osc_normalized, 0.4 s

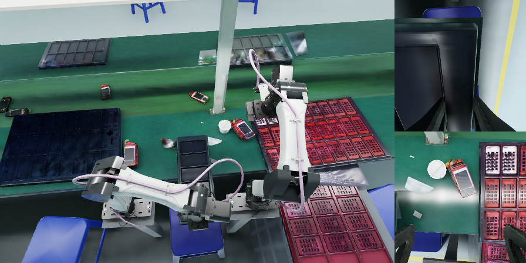R 266 -285 295, 41 5 -91, 9 -100 -1, 90. L -61 -26 120, 0 -1 -100, -100 -2 0, 26. Camera -197 -23 938, 53 -2 -85, -6 -100 -1

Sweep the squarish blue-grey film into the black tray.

[-0.057, 0.125, -0.167, -0.019, 0.080, 0.193, -1.00, -0.284, -0.005, -0.023, -0.004, -0.006, -0.152, 1.00]
